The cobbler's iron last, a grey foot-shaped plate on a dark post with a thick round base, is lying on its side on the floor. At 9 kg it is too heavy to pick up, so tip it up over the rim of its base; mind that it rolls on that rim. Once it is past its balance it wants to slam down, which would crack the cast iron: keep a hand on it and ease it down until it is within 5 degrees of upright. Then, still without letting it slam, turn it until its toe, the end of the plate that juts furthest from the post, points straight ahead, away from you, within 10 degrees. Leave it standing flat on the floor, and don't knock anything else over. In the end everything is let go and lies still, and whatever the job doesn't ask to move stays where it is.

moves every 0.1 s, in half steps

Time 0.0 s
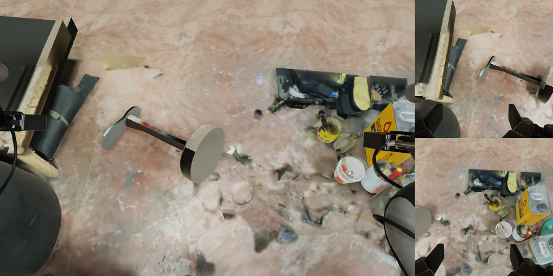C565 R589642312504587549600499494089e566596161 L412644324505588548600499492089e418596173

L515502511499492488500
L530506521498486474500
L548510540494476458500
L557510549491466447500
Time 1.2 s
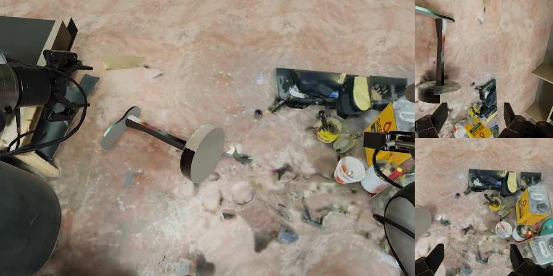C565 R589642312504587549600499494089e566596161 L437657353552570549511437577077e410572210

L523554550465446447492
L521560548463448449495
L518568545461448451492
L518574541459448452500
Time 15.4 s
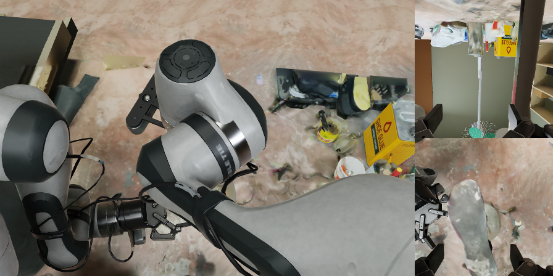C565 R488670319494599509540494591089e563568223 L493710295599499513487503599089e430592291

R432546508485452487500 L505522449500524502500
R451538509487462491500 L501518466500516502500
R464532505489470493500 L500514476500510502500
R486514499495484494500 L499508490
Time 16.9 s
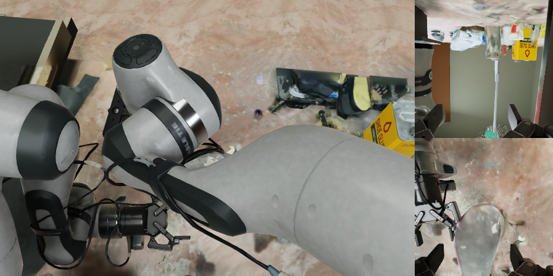C565 R478679320500600500514500599089e555570238 L494713288600500502498503600089e432594293

R504530500500502502500
R504548500
R502554502500502500500
R501546506
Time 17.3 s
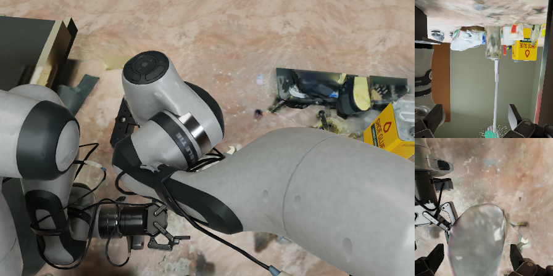C565 R479688320500600500515500599089e554571240 L494713288600500502498503600089e432594293

R499534512
R501514516
R504502520
R502496520
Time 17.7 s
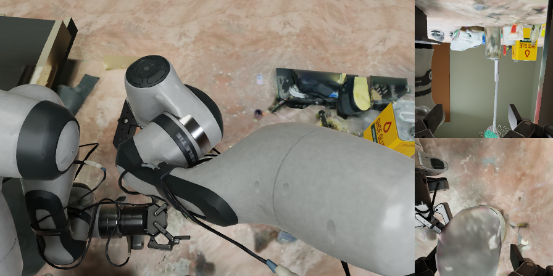C565 R479691321500600499515501599089e552572243 L494713288600500502498503600089e432594293

R503500528
R501502532502504502500
R499506536504510502500
R496500547504516502500
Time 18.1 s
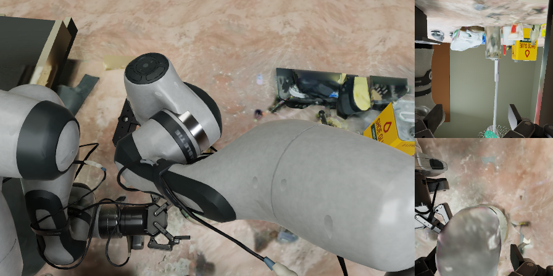C565 R479692321501600498519502598090e552572244 L494713288600500502498503600089e432594293

R495496555504520502500e490510527
R490494563506522503500
R495494571506528503500e489512531
R492498569504522502500
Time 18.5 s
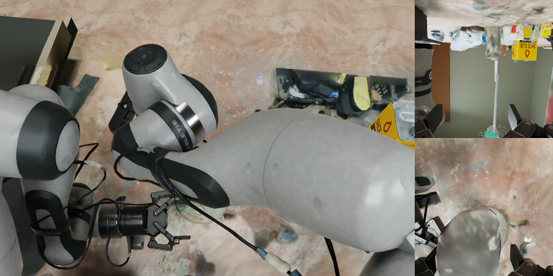C565 R477691327499600498534502594090e550574247 L494713288600500502498503600089e432594293

R507504550504518498500
R506508544504518500500
R508508543502518498500
R507506554504520500500
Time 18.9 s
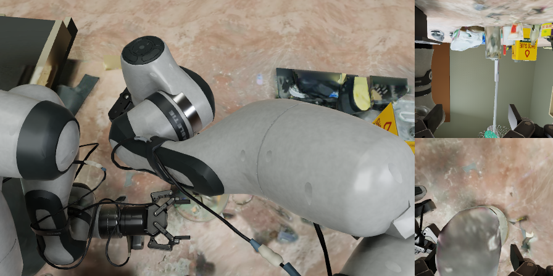C565 R476692330500600497545502589090e549575250 L494713288600500502498503600089e432594293

R508504564506524499500e491514529
R509502572506526499500e489516533
R509506574504524500500
R519512554504518498500e492514525
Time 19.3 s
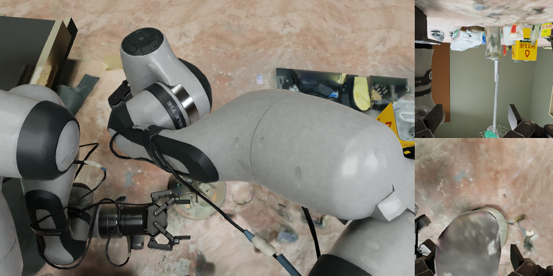C565 R474692336499600499559502581090e547577253 L494713288600500502498503600089e432594293

R525508554504522498500
R527510552504520498500
R531508549504520496500e496510520
R529506558504522498500
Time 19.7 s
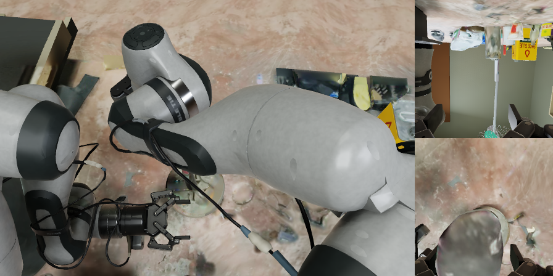C565 R475693339499600499569502573090e546578255 L494713288600500502498503600089e432594293

R535502569504528496500e494514527
R530502567504522498500
R540504559501524494500e496512522
R534504563502522498500
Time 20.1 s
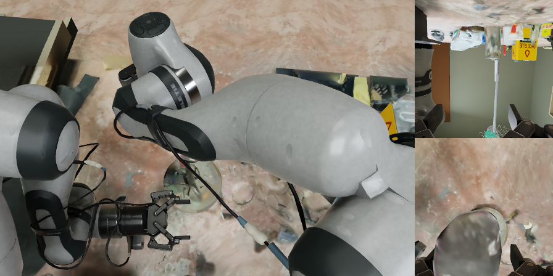C565 R476693347498600500580502560090e545580258 L494713288600500502498503600089e432594293

R532508545502518496500
R535508529502518496500
R537510535502520496500
R540508542502520496500
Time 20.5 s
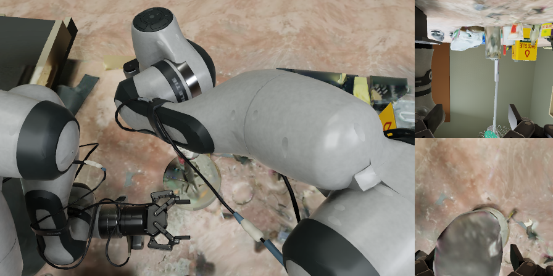C565 R477693349498600499587502550090e545581260 L494713288600500502498503600089e432594293

R547510552502526496500e500512520
R545512556502524496500
R546514538501520494500
R551508529499522494500
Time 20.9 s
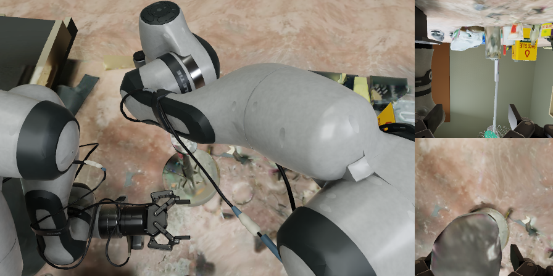C565 R480694354498600500594502535090e544583263 L494713288600500502498503600089e432594293

R550504538500522496500
R554502539499522494500e503506512
R554500545502522496500
R558498537499522494500
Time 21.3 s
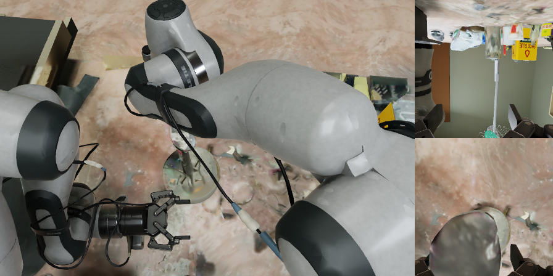C565 R482695358498600500598502521090e544583264 L494713288600500502498503600089e432594293

R558498543501522494500
R551504531500518496500
R559502531499528494500
R551498531500516496500
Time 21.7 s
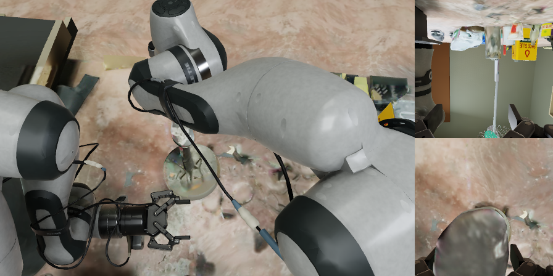C565 R484696360498600500599502512089e544584265 L494713288600500502498503600089e432594293

R566502538499524494500e505504508
R555498535500516498500
R500500500500500500500
R500500500500500500500
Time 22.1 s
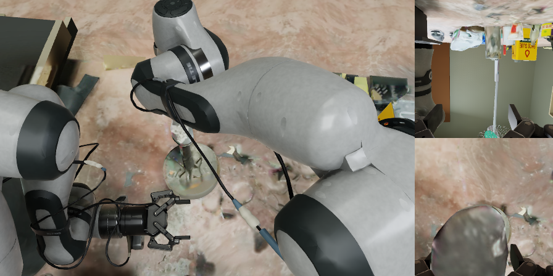C565 R484697359499600500600501505089e544584265 L494713288600500502498503600089e432594293

R498498498
R507494505
R498500496
R496502496
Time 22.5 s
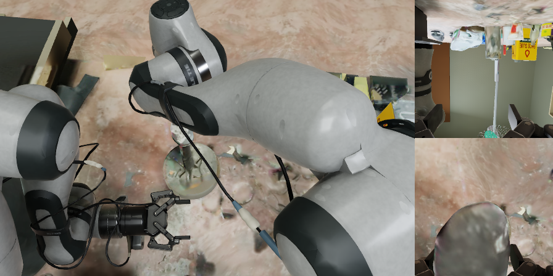C565 R484696359500600501600500504089e544584265 L494713288600500502498503600089e432594293

hold
hold
R506494501500498500500
R510488503498496500500
R514484505498494500500
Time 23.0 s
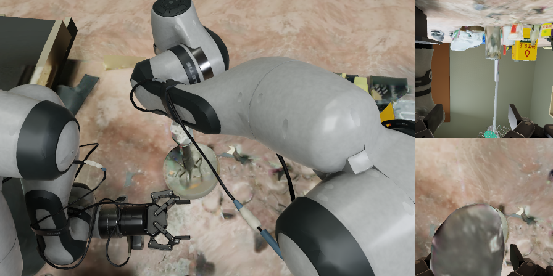C565 R486695360500600500600500506089e545583264 L494713288600500502498503600089e432594293

R514484505498494500500
R516486505500494498500
R523482506500492498500
R525486506500498498500
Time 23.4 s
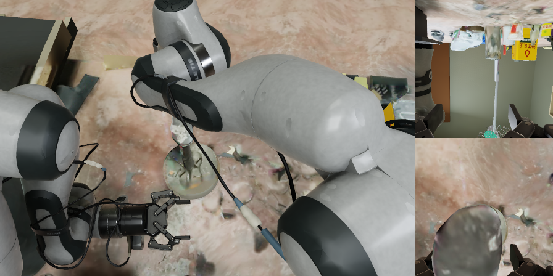C565 R486694360499600500600501510089e545583264 L494713288600500502498503600089e432594293

R527492508e508496499
R529494511500506498500
R531496513500510498500
R534498515500510496500
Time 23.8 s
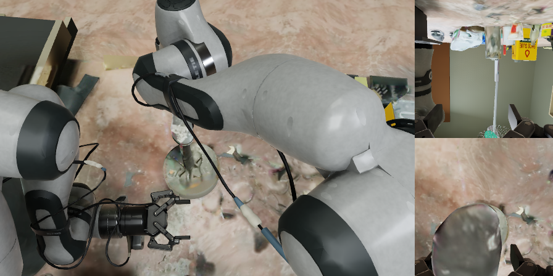C565 R487694360498600499600502505090e545583265 L494713288600500502498503600089e432594293

R536502517500506496500
R531502511
R527506510
R527508510
R527508510
R500500500500500500500
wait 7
R496488500
R490476501
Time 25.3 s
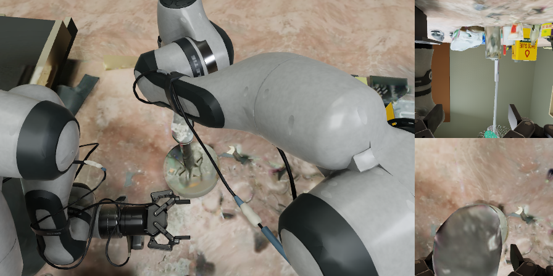C565 R487692361498600499600502504089e546583264 L494713288600500502498503600089e432594293

R490440501
R492416497
R496402496
R498406496
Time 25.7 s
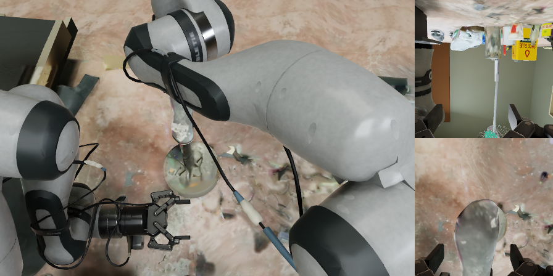C565 R486675361498600499600502504089e547581261 L494713288600500502498503600089e432594293

R496430498
R496446498
R496476498
R496494498
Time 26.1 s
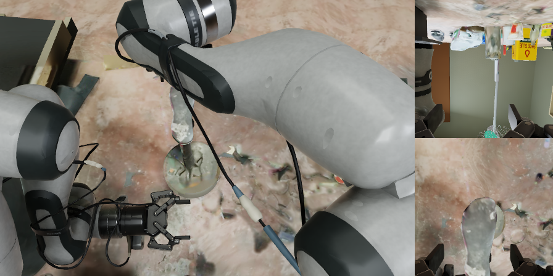C565 R486666361499600499600501504089e548580260 L494713288600500502498503600089e432594293

R496502498
R496500498
R496498498
hold
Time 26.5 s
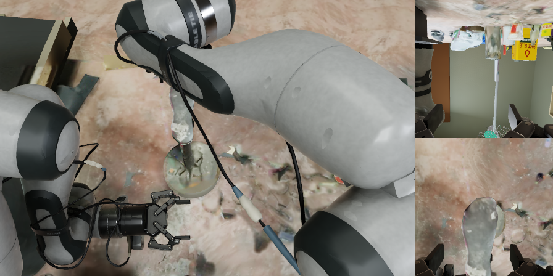C565 R486666361498600499600502504089e548580260 L494713288600500502498503600089e432594293

hold
hold
hold
hold
